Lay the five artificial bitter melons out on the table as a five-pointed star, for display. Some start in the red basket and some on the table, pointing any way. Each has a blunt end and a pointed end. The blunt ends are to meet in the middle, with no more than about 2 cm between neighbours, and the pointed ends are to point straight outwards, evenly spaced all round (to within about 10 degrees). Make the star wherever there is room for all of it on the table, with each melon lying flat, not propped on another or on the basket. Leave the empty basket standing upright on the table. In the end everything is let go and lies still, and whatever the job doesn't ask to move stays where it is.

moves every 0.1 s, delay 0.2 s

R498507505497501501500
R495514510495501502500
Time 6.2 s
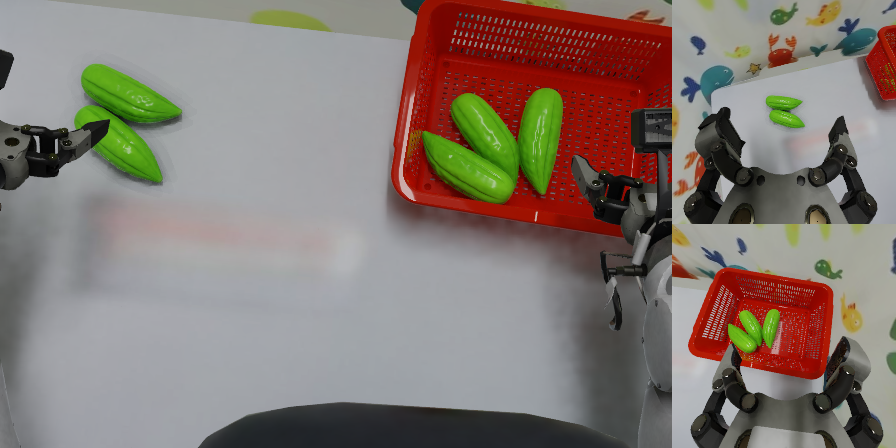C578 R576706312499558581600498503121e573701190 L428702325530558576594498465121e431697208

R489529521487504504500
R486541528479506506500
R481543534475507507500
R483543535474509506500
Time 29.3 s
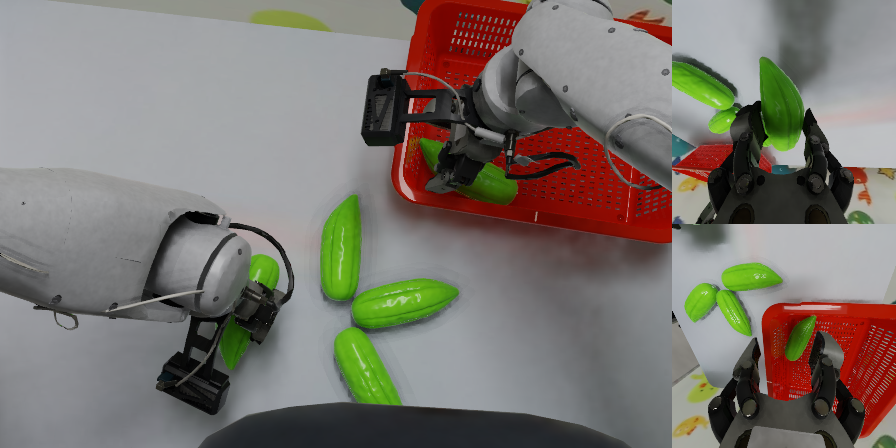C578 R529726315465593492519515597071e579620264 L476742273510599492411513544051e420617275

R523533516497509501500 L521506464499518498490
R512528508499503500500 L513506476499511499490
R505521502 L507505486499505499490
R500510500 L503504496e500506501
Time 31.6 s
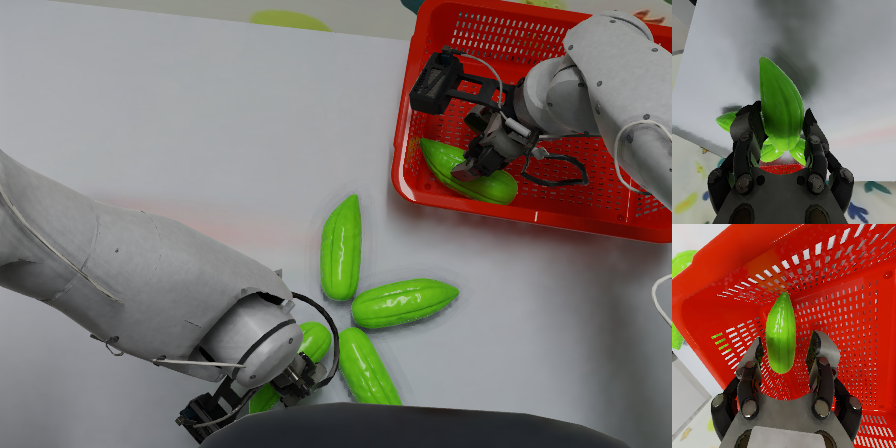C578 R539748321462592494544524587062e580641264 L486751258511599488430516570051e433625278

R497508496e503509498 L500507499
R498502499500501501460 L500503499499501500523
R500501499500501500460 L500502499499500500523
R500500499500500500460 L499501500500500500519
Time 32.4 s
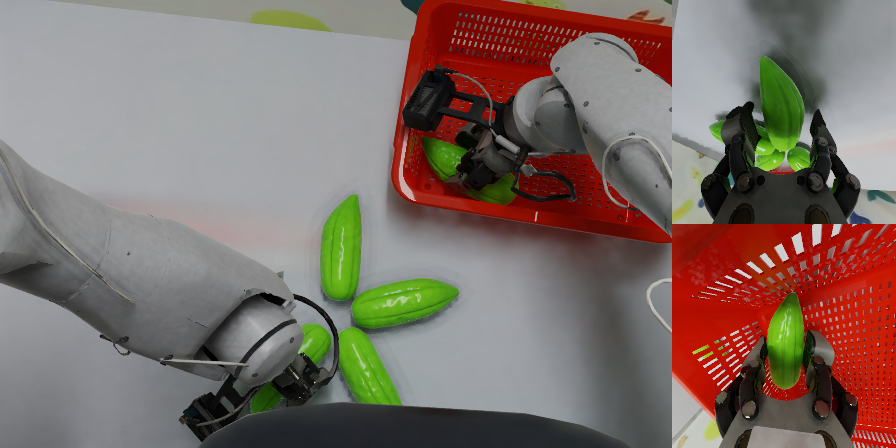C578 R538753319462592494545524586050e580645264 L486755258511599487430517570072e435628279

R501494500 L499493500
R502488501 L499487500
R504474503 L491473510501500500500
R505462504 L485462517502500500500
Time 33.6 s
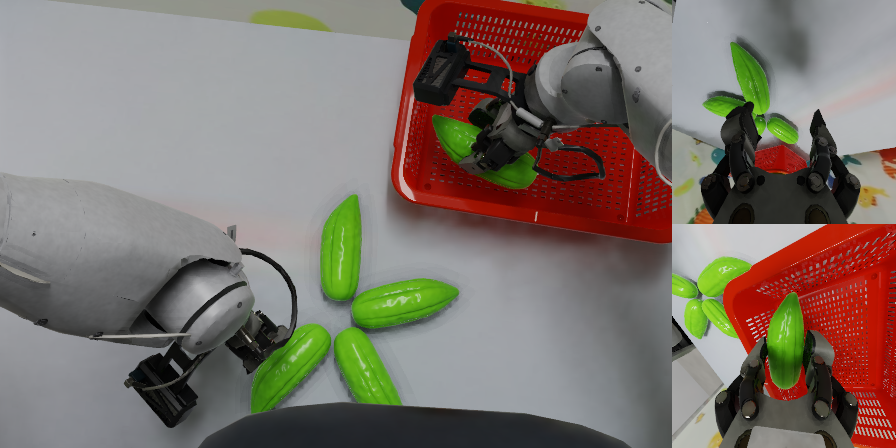C578 R539733319462592493544524587050e589632262 L475737269509600495430509571072e424609275

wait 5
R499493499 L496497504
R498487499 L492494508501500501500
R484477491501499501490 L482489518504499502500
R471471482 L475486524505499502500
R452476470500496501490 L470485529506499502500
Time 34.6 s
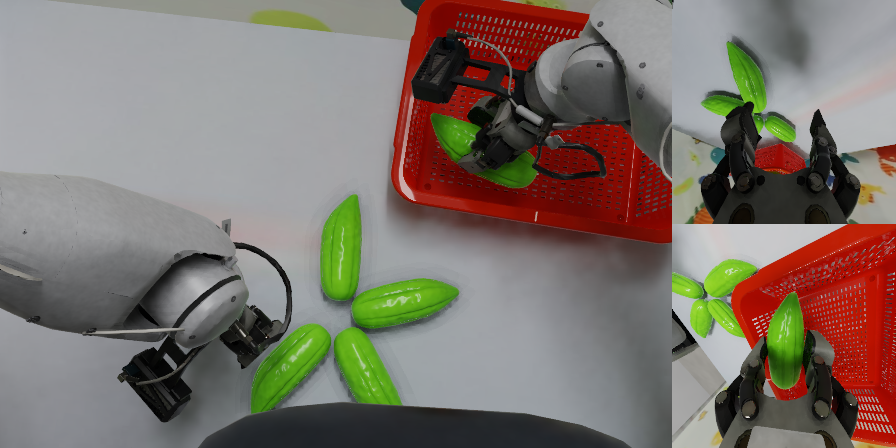C578 R538730318462592493544524587050e589629262 L473735272508600496430508571072e422607274

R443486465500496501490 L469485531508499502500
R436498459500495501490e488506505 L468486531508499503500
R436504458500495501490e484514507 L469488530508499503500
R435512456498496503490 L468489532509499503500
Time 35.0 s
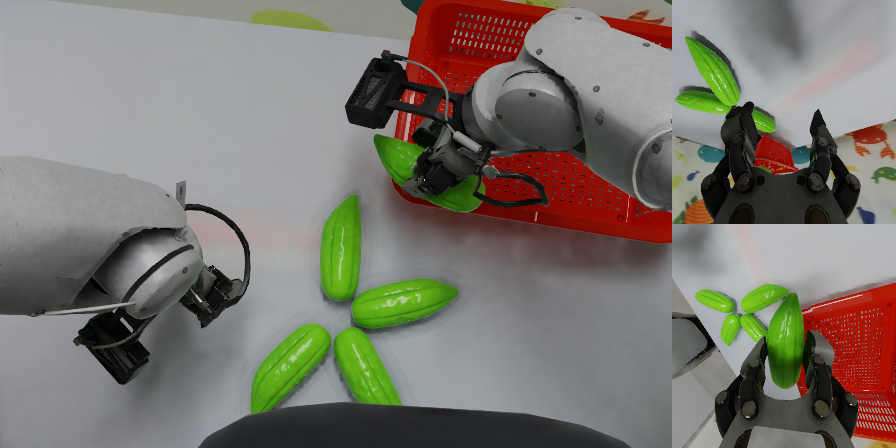C578 R519722308462592494542523588050e588623262 L462730284505600506430500571072e417600269

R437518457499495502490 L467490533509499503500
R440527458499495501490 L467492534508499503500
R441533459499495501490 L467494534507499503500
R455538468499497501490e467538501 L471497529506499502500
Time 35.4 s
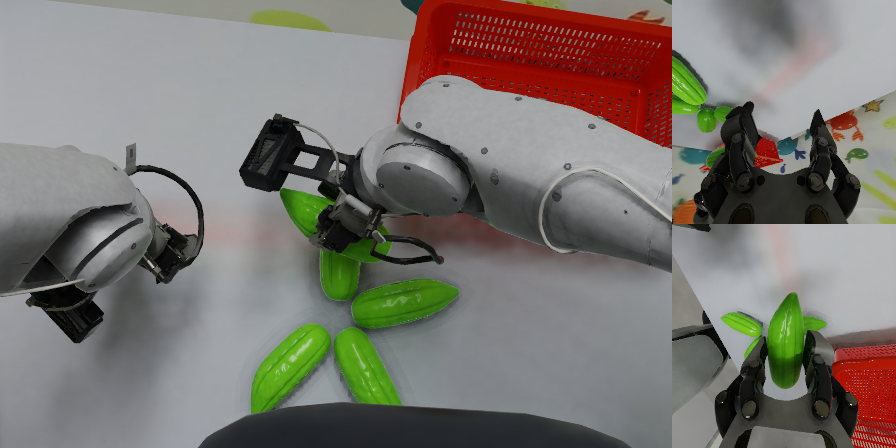C578 R494727294460591492538524589050e578630265 L450726296502598518430489571072e412596265

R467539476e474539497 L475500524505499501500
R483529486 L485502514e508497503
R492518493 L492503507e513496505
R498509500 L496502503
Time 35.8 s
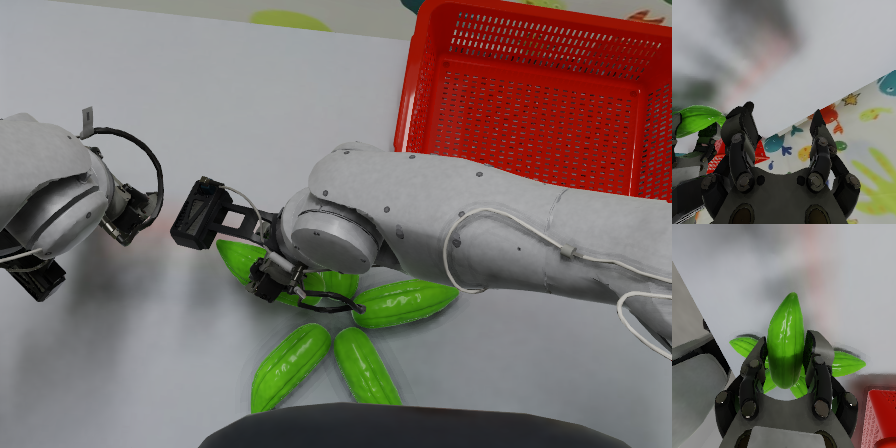C578 R477741284460591490534525591050e566641266 L440725307500597525430482569072e410595264

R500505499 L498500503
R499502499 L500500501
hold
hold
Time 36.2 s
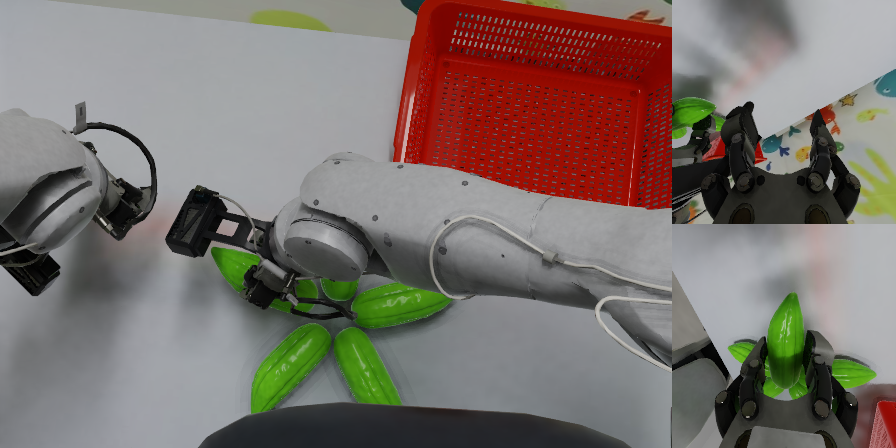C578 R476744283460591490534525590050e564644266 L439725308500597526430482569072e413594265

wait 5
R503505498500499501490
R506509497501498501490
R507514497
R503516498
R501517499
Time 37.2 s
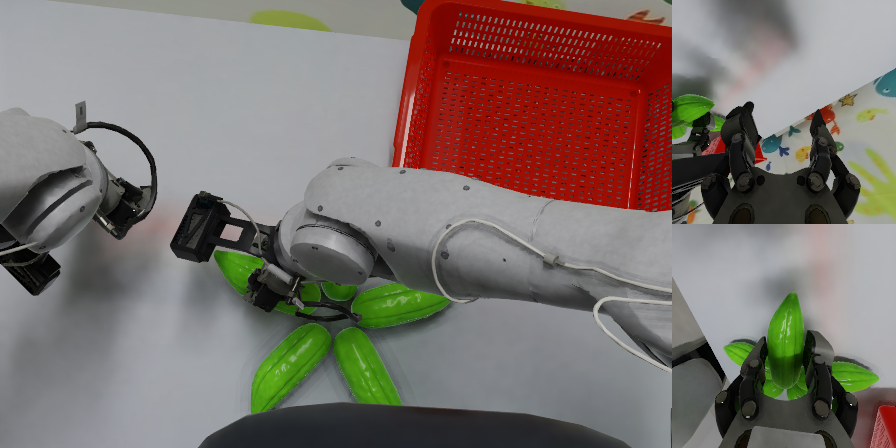C578 R477747283459591490532525591050e564646266 L439725309500597526430481569072e413594265

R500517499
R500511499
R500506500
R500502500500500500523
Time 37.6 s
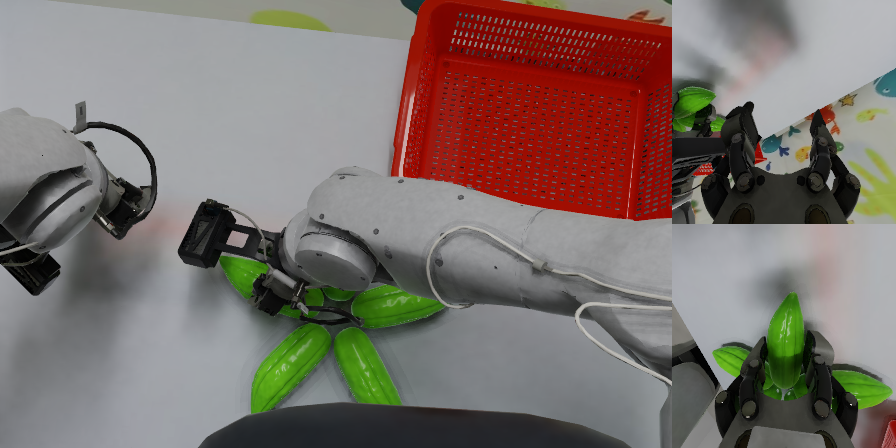C578 R478753282459591490532525591050e563649265 L439725309500597526430481569072e413594265

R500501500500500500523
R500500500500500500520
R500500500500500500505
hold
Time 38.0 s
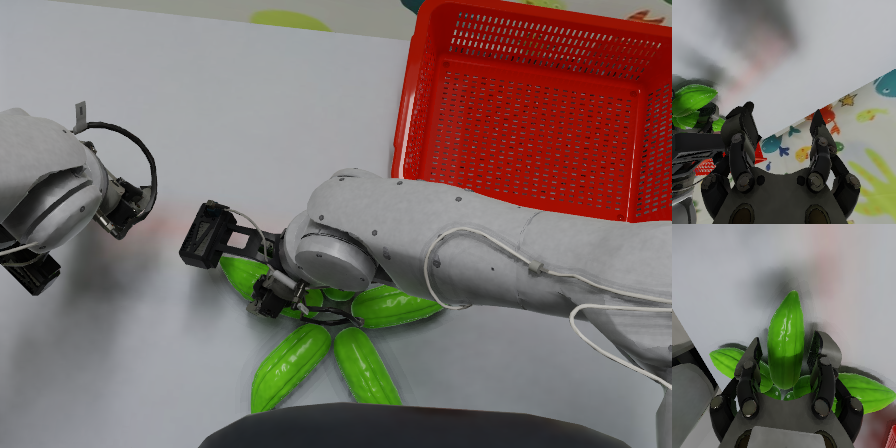C578 R477754283459591490532525591069e563650265 L439725309500597526430481569072e413594265

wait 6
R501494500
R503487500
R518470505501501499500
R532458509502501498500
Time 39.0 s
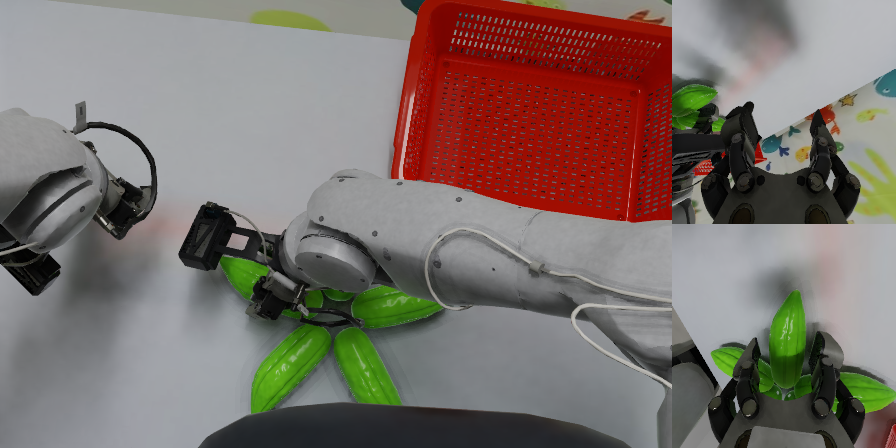C578 R478753282459591490532525591071e564648265 L439725309500597526430481569072e413594265

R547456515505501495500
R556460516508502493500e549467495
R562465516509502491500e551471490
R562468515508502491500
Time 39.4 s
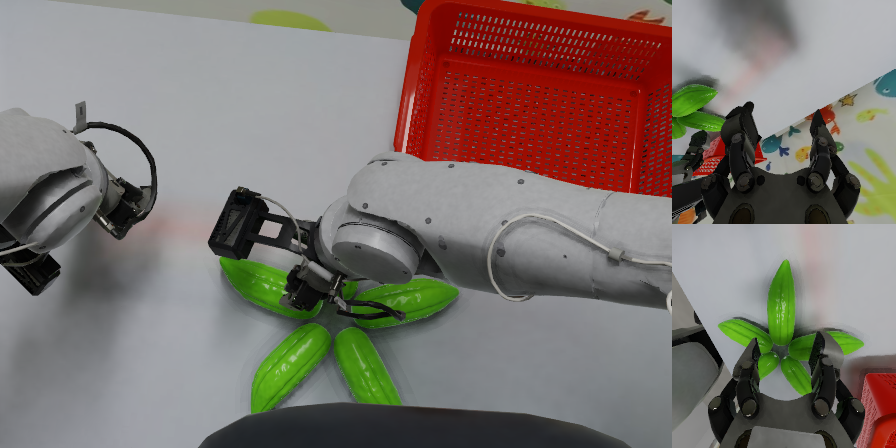C578 R492738284464593494534519592071e576637265 L439725309500597526430481569072e413594265

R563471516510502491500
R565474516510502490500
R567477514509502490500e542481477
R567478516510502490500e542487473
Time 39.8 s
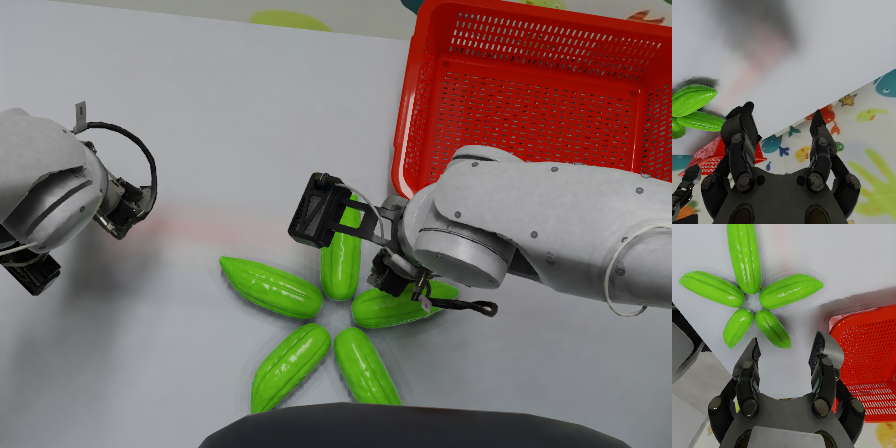C578 R517727289478597507537502593071e594625259 L439725309500597526430481569072e413594265

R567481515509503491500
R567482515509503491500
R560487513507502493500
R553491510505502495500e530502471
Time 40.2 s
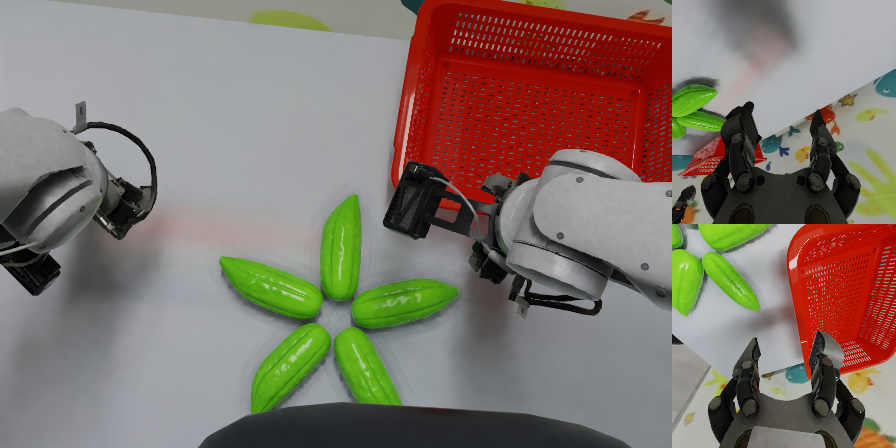C578 R544719294493598520537484591071e608619249 L439725309500597526430481569072e413594265

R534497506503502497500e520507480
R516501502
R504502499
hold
